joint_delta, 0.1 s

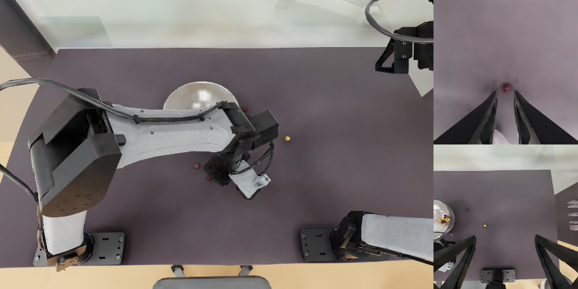R joints -14 78 99 -84 -6 -12, 279 -357 310, 47 0 -88, 0 -100 0, 98. L joints -63 120 87 -58 -1 71, 177 -34 24, 0 2 -100, -72 69 1, 29. Camera -33 -2 617, 45 -2 -89, -2 -100 1

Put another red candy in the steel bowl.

L495507493508504489501
